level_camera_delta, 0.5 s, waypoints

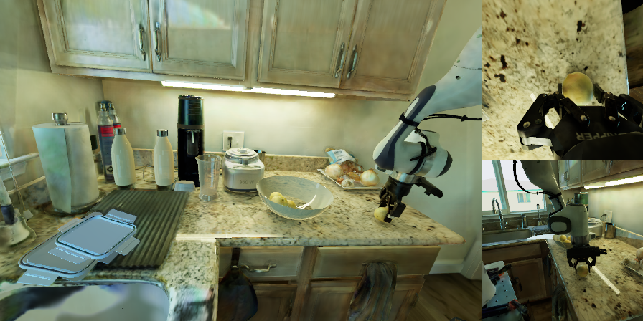R 599 400 661, -2 99 10, -28 9 -95, 61. Camera 427, 2 31 95, 100 -7 0

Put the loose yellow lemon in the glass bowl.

R499501503500500500453
